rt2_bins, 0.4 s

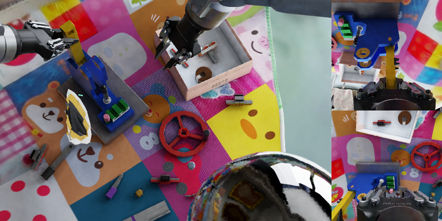R 479 -92 236, 11 41 -90, -95 -21 -21, 29. L 617 67 233, 25 -67 -70, 95 31 3, 20. Camera 33 93 1113, 35 -15 -92, -40 -92 0

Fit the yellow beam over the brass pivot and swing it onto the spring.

0 128 128 128 128 128 128 182 108 121 125 145 81 127 255
